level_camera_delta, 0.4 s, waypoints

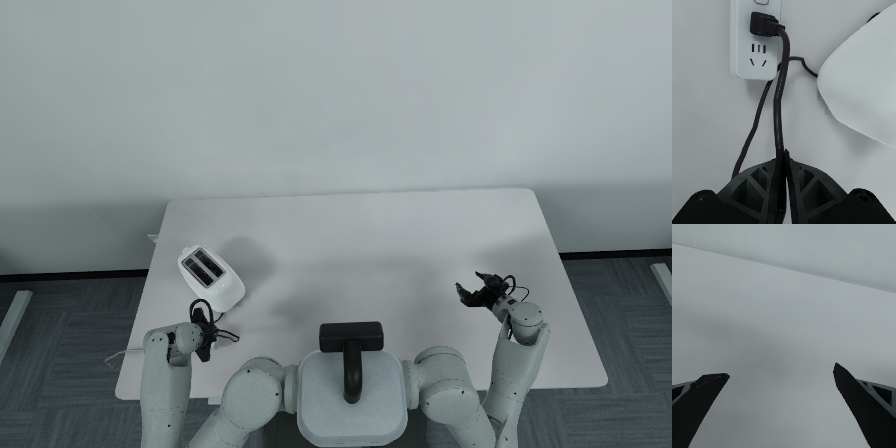R 414 1127 510, -32 56 77, 91 -4 41, 82. L -391 1123 340, 10 92 37, -22 -35 91, 5. Camera 1308, -2 84 55, 100 2 0

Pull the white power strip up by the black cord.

L545510504489489483495
